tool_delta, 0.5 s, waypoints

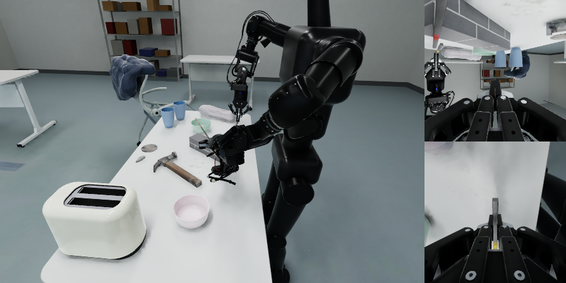R 147 507 1187, -10 93 -36, 96 0 -28, 8. L -7 430 794, -26 36 90, -96 0 -28, 3. Camera 572, 0 48 88, 100 0 0

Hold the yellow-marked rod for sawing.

R412481492515501537492 L500500500500500500497
